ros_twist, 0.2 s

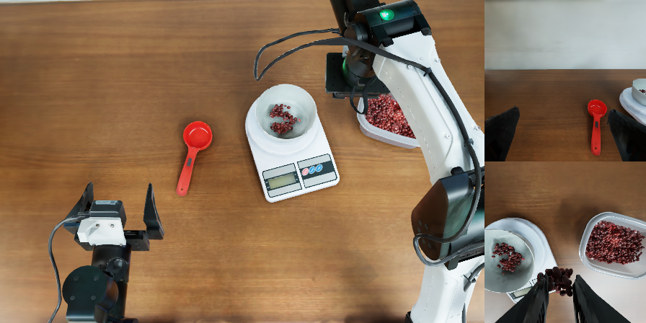R 429 -142 165, 18 -3 -98, -6 -100 2, 21. L 243 244 180, 99 0 -11, 0 -100 1, 95. Camera 31 35 904, 34 1 -94, -1 -100 -2

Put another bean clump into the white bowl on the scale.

right_twist: {linear: {x: -0.058, y: 0.197, z: -0.003}, angular: {x: -0.01, y: 0.16, z: 0.38}}
right_gripper: {position: 0.020}
left_twist: {linear: {x: 0.000, y: 0.000, z: 0.000}, angular: {x: 0.00, y: 0.00, z: 0.00}}
left_gripper: {position: 0.095}
